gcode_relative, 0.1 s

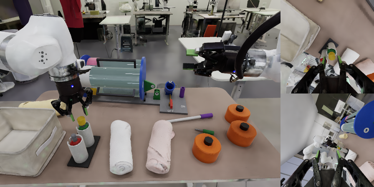R 406 -192 359, 19 98 0, 44 -8 -90, 65. L 352 201 165, 0 0 -100, 63 -78 0, 48. Camera -94 -39 568, 82 1 -57, 0 -100 -2

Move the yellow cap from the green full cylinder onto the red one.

T1 G91 G1 X0.0 Y0.0 Z0.0 A0.0 B0.0 C0.0 S64.9
T2 G91 G1 X-0.6 Y0.4 Z-3.7 A0.0 B0.1 C-0.4 S47.8
